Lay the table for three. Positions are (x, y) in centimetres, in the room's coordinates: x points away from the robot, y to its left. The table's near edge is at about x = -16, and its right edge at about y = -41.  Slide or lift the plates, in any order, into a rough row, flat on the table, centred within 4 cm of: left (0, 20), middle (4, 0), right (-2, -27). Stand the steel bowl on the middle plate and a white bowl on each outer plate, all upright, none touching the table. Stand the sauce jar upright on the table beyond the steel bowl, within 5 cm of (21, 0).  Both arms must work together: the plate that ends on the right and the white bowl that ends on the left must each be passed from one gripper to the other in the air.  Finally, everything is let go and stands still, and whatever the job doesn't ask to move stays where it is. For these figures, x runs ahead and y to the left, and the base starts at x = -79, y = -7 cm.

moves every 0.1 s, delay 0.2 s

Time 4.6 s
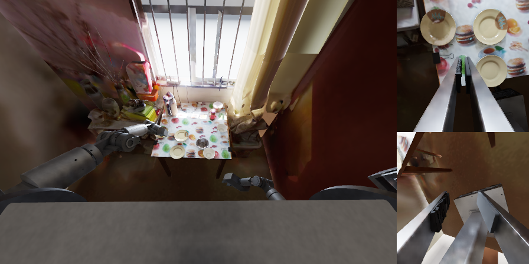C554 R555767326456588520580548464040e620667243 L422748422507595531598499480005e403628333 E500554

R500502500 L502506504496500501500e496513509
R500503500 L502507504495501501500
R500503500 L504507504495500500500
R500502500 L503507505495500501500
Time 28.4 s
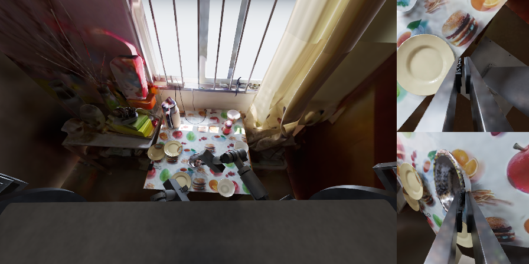C554 R504724348461587528571548449005e580657259 L480724300535590526560500420004e385662239 E500554

R505509496
R504508497e511505502
R504507497e512505503
R505507498
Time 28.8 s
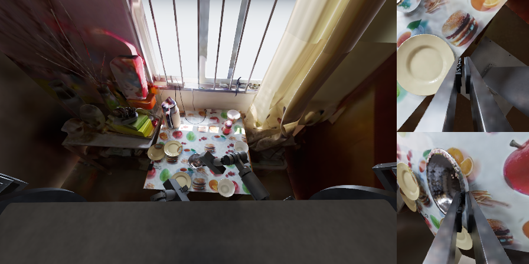C554 R506727347460587528571548449005e582658258 L480724300535590526560500420004e385662239 E500554

R503506498
R503505498
R502504498
R501502499500500500535
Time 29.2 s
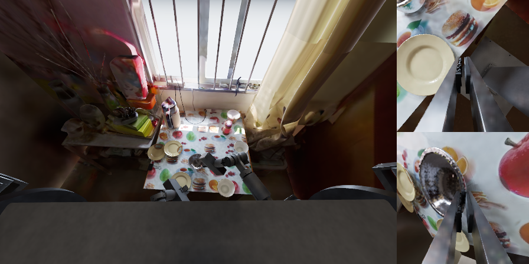C554 R507729346461587528571548449006e585659259 L480724300535590526560500420004e385662239 E500554

R501501500500500500535
R501500500500499500519
hold
hold
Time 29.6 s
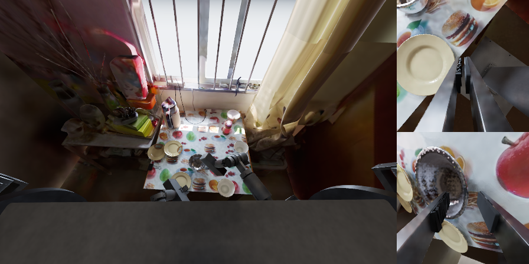C554 R508730345461588528571548449040e586659259 L480724300535590526560500420004e385662239 E500554

hold
R499502501
R499503501
R499503501
R499503501
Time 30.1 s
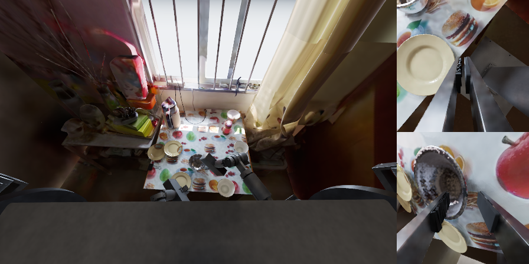C554 R508731346461588528571548449040e586659259 L480724300535590526560500420004e385662239 E500554

R499503501
R500503501e505502505
R500502501e506502505
R500502501
